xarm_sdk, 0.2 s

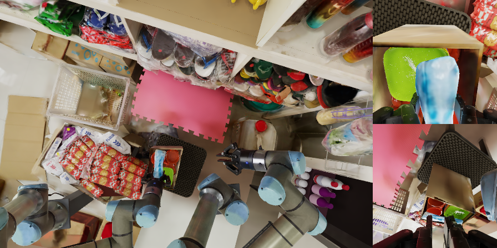R 269 -404 308, 3 66 -75, -99 -11 -13, 19. L 200 -118 140, 36 -7 -93, 20 98 0, 49. Camera 373 -228 1202, 6 -5 -100, -8 -100 4
right.set_servo_cartesian([269.1, -404.4, 307.7, -170.3, 40.0, -77.5])
right.set_gripper_position(185)
left.set_servo_cartesian([200.2, -117.6, 140.1, 179.9, 21.3, 168.3])
left.set_gripper_position(480)

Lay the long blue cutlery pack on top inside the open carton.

right.set_servo_cartesian([269.1, -404.1, 307.5, -170.2, 40.1, -77.5])
left.set_servo_cartesian([200.1, -116.6, 125.9, 179.7, 21.3, 168.2])
left.set_gripper_position(87)
